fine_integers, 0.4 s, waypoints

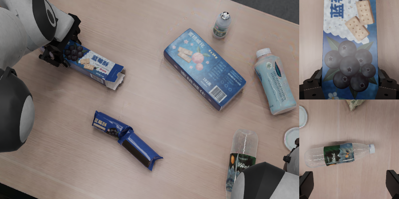R 321 -246 303, -2 1 -100, -100 -2 2, 85. L 498 325 31, -6 -34 -94, -99 15 1, 50. Camera 151 -25 1252, 24 9 -97, 34 -94 0
32081,-24575,30332,22304,-21940,-323,8495,49819,32493,3051,18636,-21658,3209,5026

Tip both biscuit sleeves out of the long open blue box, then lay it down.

32081,-24576,30333,22304,-21940,-323,8495,49949,32617,3018,18653,-21683,3159,8500
